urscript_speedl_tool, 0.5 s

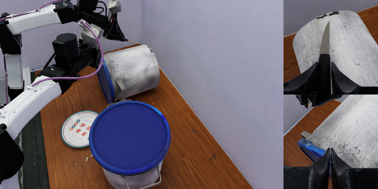R -164 470 634, 41 15 90, 88 19 -43, 0. L -87 484 770, 91 41 7, 6 3 -100, 17. Camera 786, 0 75 66, 100 0 0

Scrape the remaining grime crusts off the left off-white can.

speedl(in_tool([-0.010, -0.002, 0.010, 0.00, -0.02, 0.01]), a=5) # right
rq_move(255) # right
speedl(in_tool([0.038, 0.035, 0.023, -0.06, -0.02, 0.01]), a=5) # left
rq_move(255) # left
